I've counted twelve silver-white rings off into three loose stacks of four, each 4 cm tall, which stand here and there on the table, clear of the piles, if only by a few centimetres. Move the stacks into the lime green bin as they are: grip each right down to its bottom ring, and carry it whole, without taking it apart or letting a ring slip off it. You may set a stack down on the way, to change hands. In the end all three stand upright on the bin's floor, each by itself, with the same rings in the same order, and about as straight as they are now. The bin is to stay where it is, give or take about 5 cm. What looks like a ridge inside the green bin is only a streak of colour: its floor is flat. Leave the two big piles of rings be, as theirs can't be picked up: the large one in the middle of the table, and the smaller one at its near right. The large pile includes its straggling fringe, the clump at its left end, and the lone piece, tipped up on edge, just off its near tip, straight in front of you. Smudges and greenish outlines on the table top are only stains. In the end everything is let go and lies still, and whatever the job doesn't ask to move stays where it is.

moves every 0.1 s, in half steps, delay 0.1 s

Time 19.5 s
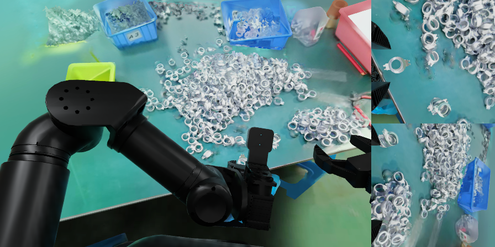C564 R586643305482556581597498523094e581635183 L531656290510588546598499479048e449576290

L503522517504500501500
L506542532507500500500
L505554531
L503554522
L501544513
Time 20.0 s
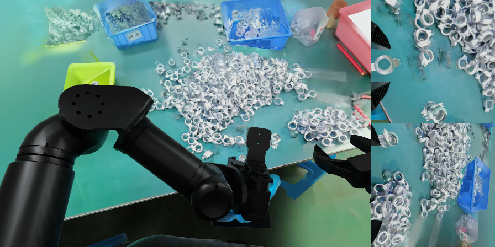C564 R586643305482556581597498523094e581635183 L532664295511587549598500479048e451579289

L501536506e496538495
L502524501e492536494
L498518499
L499508502500498500460
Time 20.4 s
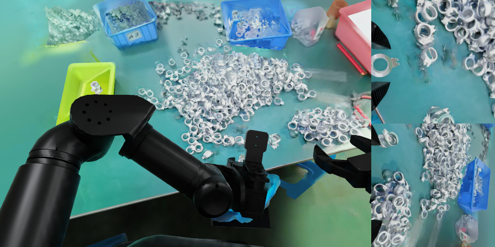C564 R586643305482556581597498523094e581635183 L532670296511587549598500478048e451585289

L499504502500500500460
L500502500500500500462
L500502500500500500471
L499502502500500500471
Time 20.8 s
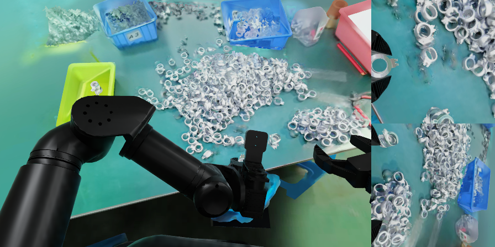C564 R586643305482556581597498523094e581635183 L532671296511587549598500479030e451585288

L499502502500500500471
L500488500
L498474499
L494444505
L488424509e468468509
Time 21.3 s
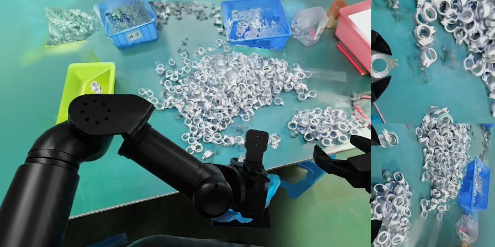C564 R586643305482556581597498523094e581635183 L532668296510587548598500479030e450583289

L467408521501484498490e462466507
L447406528501468498490
L469440519502480497490
L495480506
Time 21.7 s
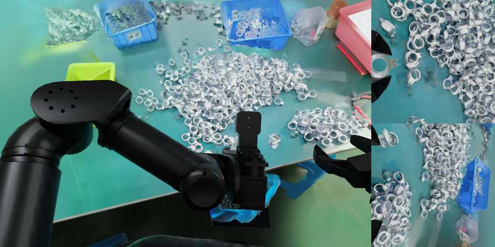C564 R586643305482556581597498523094e581635183 L524651300504587550600501491030e443577290

hold
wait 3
L484496508
L469494515500498500490
L452492525e463460500
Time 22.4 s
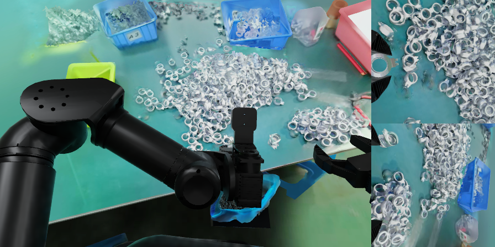C564 R586643305482556581597498523094e581635183 L522650301504587550600500493030e440576290

L443492527500496500490e454450499
L435488534
L436492530
L436496530500496503490
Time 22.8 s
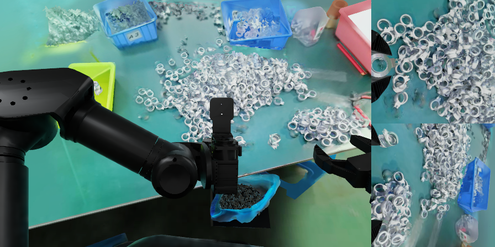C564 R586643305482556581597498523094e581635183 L510648307503587550600499495030e429569289

L436498530e451462486
L437500528500496500490e450458483
L434496533
L435498532
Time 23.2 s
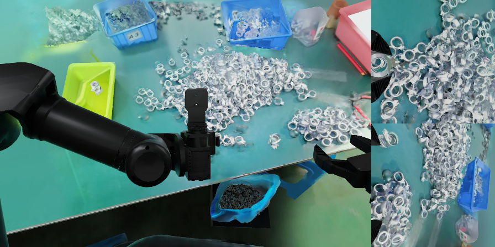C564 R586643305482556581597498523094e581635183 L497648313502587550600500497030e418563286

L435498532500496500490
L436498530
L436498530502496501490
L435498532
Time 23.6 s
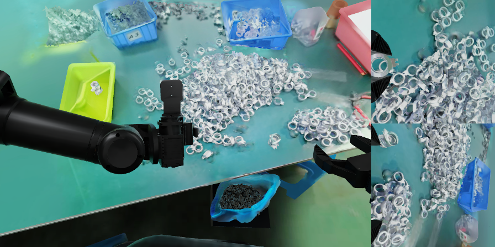C564 R586643305482556581597498523094e581635183 L484648319501587550600500499030e406560281

L436498533500496500490
L436498533
L436498533502496501490
L434498533502494501490
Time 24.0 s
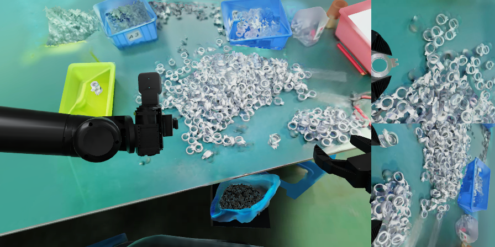C564 R586643305482556581597498523094e581635183 L471649325500587550600500501030e396559274

L435496532e459510465
L436496533500496500490e459512465
L438498534
L436498533500496500490
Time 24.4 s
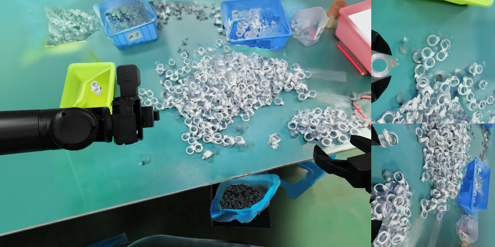C564 R586643305482556581597498523094e581635183 L459648331498587550600500503030e389560268

L435496534502494501490
L436498533
L435498532500496500490
L434498533e479514475
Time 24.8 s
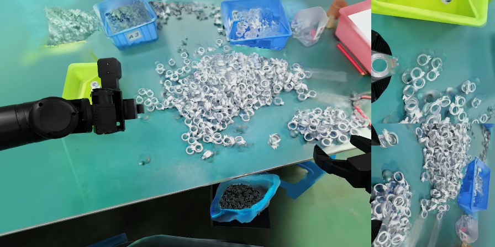C564 R586643305482556581597498523094e581635183 L447648337498587550600500505030e384560262

L434496536503494500490e481516476
L436498533501494498490
L436500530
L434496533502496501490
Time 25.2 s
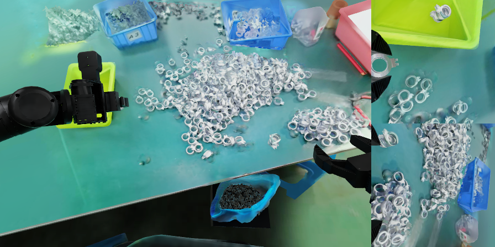C564 R586643305482556581597498523094e581635183 L432649344497587549600499507030e380562257

L434496533
L435498532502496501490
L434498533500494500490
L435498532
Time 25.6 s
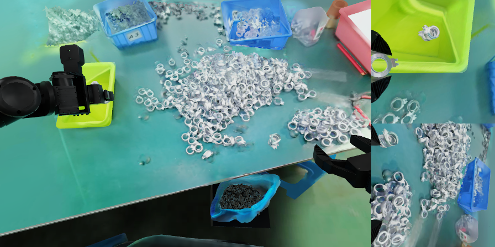C564 R586643305482556581597498523094e581635183 L419649350496587550600500509030e378562255

L434496533502496501490e498512499
L438506531502496501490e500518503
L440520528500494500490
L448536524
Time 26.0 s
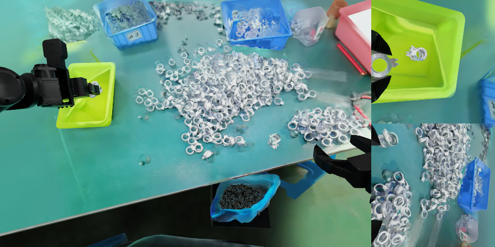C564 R586643305482556581597498523094e581635183 L406649357494586550599500512030e378564256

L457546521
L470558510
L484554505
L494546501
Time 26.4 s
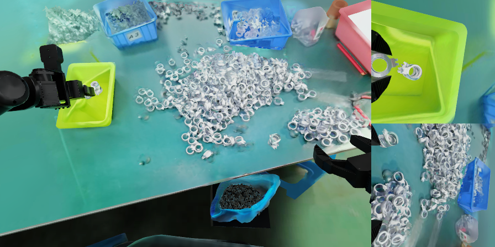C564 R586643305482556581597498523094e581635183 L398658360494586550599500513030e380566258

L497526500
L498522499
L500522503
L501524498
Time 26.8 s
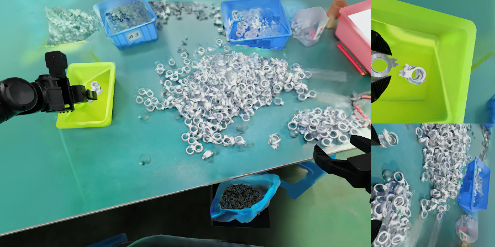C564 R586643305482556581597498523094e581635183 L397664361493586550599500513030e381568260

L501518498e502516501
L500516500e502516501
L499514502
L499512502
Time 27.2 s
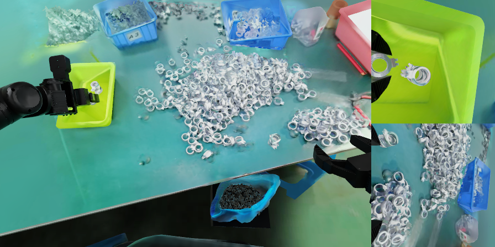C564 R586643305482556581597498523094e581635183 L397668360493587549599500513030e382571260

L503512502
L503510502
L503506500
hold
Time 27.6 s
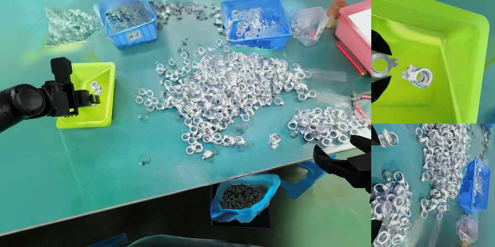C564 R586643305482556581597498523094e581635183 L397670360493587550599500513030e382572261

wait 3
L500502500
L500504500
L500502500500498500514
L500502500500498500513
L501502498500500500511
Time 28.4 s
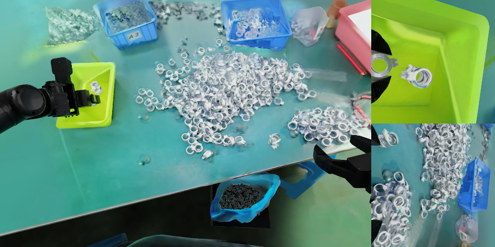C564 R586643305482556581597498523094e581635183 L397670361493586550599500514034e382572261

Re514492495 L503500500500500500505
Re515492493 L500484500
R506502499 L500470500
L501444498
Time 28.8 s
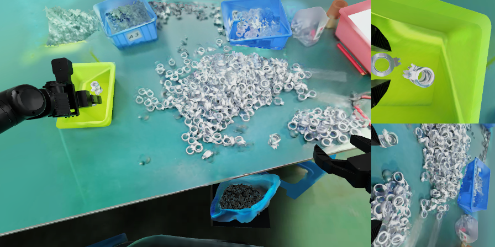C564 R586643305482556581597498523094e582634183 L398670360493587549599500514041e382572261

L504430495
L503450500
L507454490
Re516490492 L511446471
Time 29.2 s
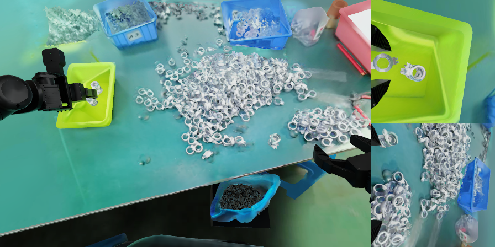C564 R586643305482556581597498523094e583634183 L398659358493587549599501514042e379568257

Re518490493 L511446481501498498500
R496504499490500497492 L517456473501498498507
R480506500481500496492 L522462457501496498507e476510458
R464498508476496492486 L527468446501496498505e474516451
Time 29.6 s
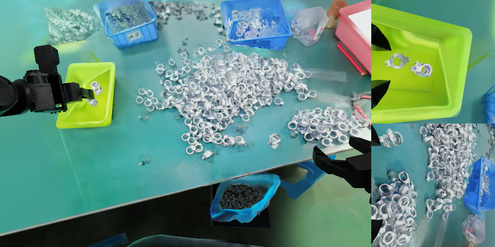C564 R586645304483560579598499522093e585633184 L400651353492587549599501515043e376566252

R458496506474492491489 L531480441
R478496509480498493493e629422565 L519492464
R482502501469506492490e637402591 L519496464501498498500
R473500500458508489492e656360612 L522494449
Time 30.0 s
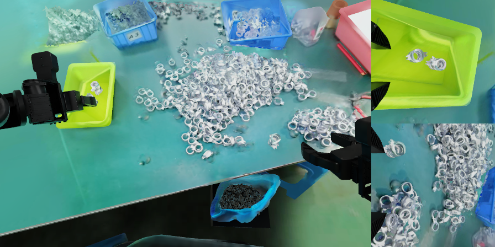C564 R579648306483570569597498526079e600629198 L405647342491587549598500517048e371569243

R459502495453516490486e655338621 L529498437500496500500
R461510489447526491489e633340630 L529498437
R470526480449538492485e588380609 L529502440498498499500
R486542475455542490490e548424580 L523502448
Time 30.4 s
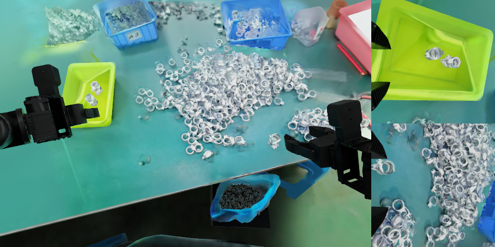C564 R567646311484577562597500526065e614616211 L411646330489586549598501520048e369571235

R491546476467534491493e519464551 L518502459501498498500
R490528483485514497500 L509502477
R487512491494506501491 L507502480
R486508495497508500492 L507500480
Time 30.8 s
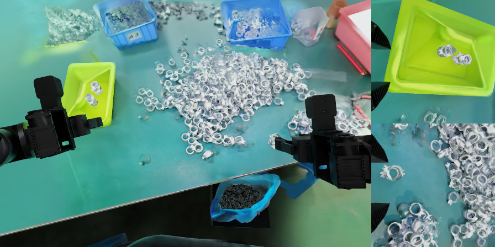C564 R564652309496586551600499508056e619609221 L414646323490586549598500521048e368572230

R482510494497508500494e502496511 L508502479500498500500
R486508495497506500500e507486510 L506502482
R493506492 L503502485
R493506492496504499500 L502500487
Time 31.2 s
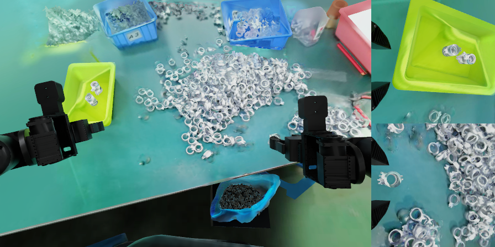C564 R560654309498586552600500504050e618610223 L416646320490586549598500521048e367573228

R492506494497506500500 L502500487499498502500
R492508494496506502500e507488508 L504500488
R496506492496504499500e511480508 L505502489
R503502492 L500502493
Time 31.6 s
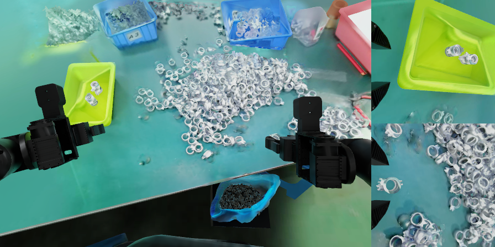C564 R558655310499586552600501501050e618610224 L417646318489586549598500522048e367573227

R504502491 L498502496
R506502492
R506502492
R506502492
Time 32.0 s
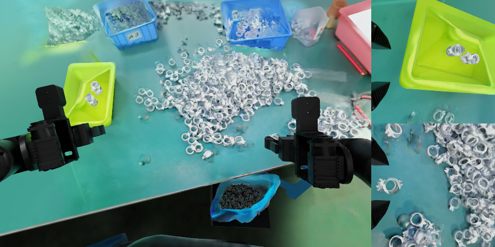C564 R558655310499586552600500501050e618609225 L417646317489586549598500522048e367573227

R505502494
R504500495
hold
hold
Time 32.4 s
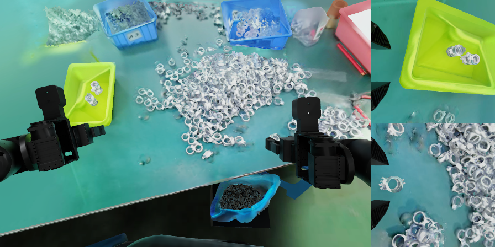C564 R558656309500586550600500501050e618609225 L417646317489586549598500522048e367573227

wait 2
R502520514499510502500
R502540528499520502500
R498552526499514502500
R497552520e490512507
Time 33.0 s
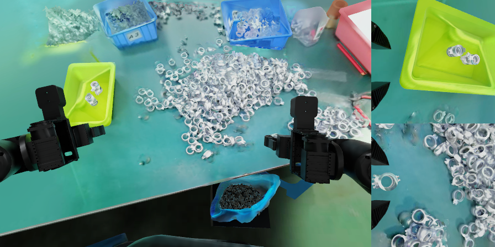C564 R559661312504586550600500492050e616613226 L417646317489586549598500522048e367573227

R501544513e498502506
R501534506
R499522504
R497516500
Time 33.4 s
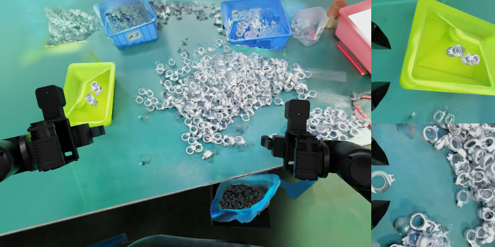C564 R559668315504586550600500491050e614614226 L417646317489586549598500522048e367573227

R497510500500500500460
R498504499500500500460
R497502500499500502460
R498502499500500500471
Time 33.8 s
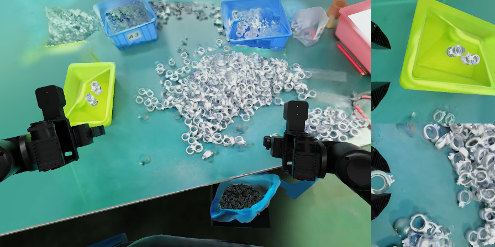C564 R559670315505586550600500491029e614615226 L417646317489586549598500522048e367573227

R498502499500500500471
R497502500500498500471
R497488500
R498476499
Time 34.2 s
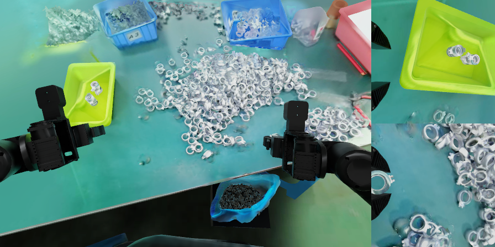C564 R559670315504587550600500491029e614615226 L417646317489586549598500522048e367573227

R494446501
R489424502
R462408502503484500490
R440404498503468500490e511454555
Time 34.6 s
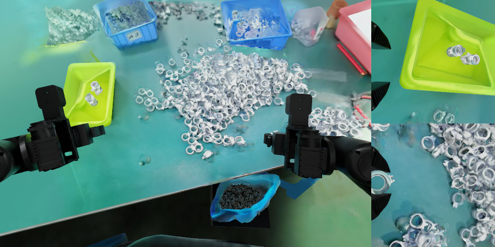C564 R556659313503587549600500494029e614612229 L417646317489586549598500522048e367573227

R460440503504478501490e512462538
R494480505504494498490
hold
hold
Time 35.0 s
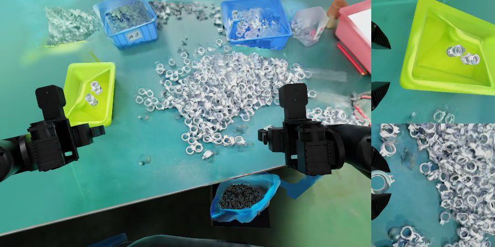C564 R550649313497587550600500506029e615608235 L417646317489586549598500522048e367573227

R503496502
R503496502
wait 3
R484498498
R466498495
R443498490499496502490e483504530
R434496489499494502490e482498539
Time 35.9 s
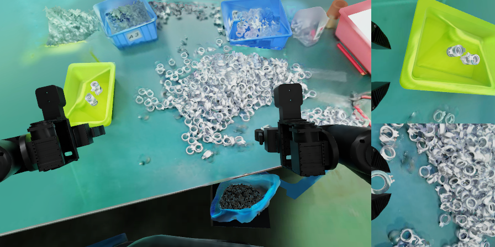C564 R546649313498587550600500505029e613609238 L417646317489586549598500522048e367573227

R431496486500492500490
R428498487500494500490
R429498488499496502490
R431498489500494500490
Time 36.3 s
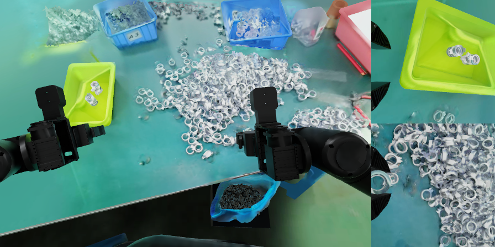C564 R532648311496587550600500508029e608609246 L417646317489586549598500522048e367573227

R432500488500494500490
R431502486500494500490
R432502488501494498490
R432500488501494498490e463464560
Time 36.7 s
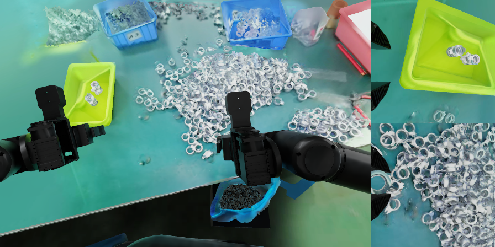C564 R518648308494587550599501511029e603604257 L417646317489586549598500522048e367573227

R434500489501494498490
R434502489500494500490
R434504489498494499490
R434502489e445468549
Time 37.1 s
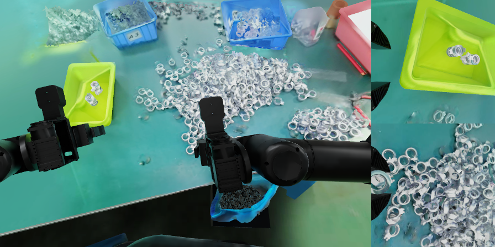C564 R504648306492586550599501515029e594599268 L417646317489586549598500522048e367573227

R435500490501496498490e442468545
R435502490501494498490
R435506487
R435506487500496500490
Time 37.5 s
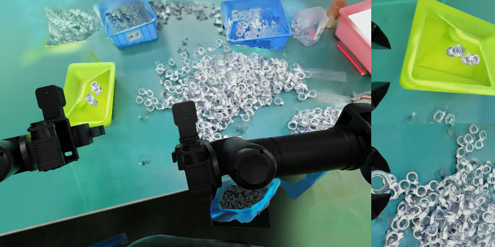C564 R491648304491586550598500518029e582595276 L417646317489586549598500522048e367573227

R438514489500494500490
R440524491e441488519
R450542491498496499490e447488515
R462550494
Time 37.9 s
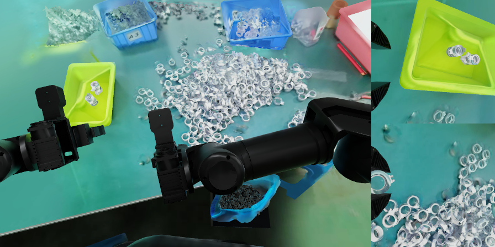C564 R478651302489586549598501521029e570594280 L417646317489586549598500522048e367573227

R480556497
R486552495
R494546495e484500501
R495526496e488488506
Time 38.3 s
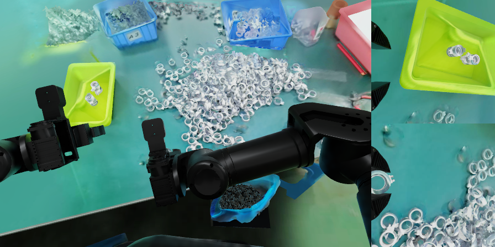C564 R474660302489586549598500522029e565596280 L417646317489586549598500522048e367573227

R500520500
R498522499
R500522497
R498520496
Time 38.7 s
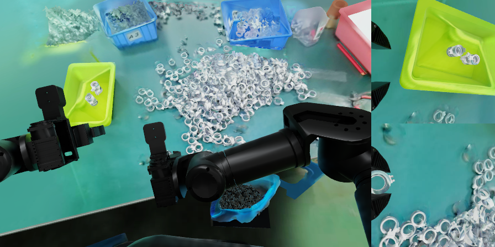C564 R473665302489586549598500521029e563595281 L417646317489586549598500522048e367573227

R498516496e493494502
R498516496e492492504
R500514500
R500514500
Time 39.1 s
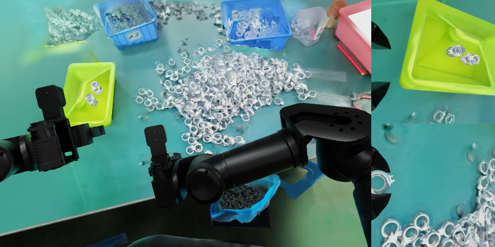C564 R473668301489587549598500521029e562595281 L417646317489586549598500522048e367573227

R498512499
R498508496
R498504496
R498504496
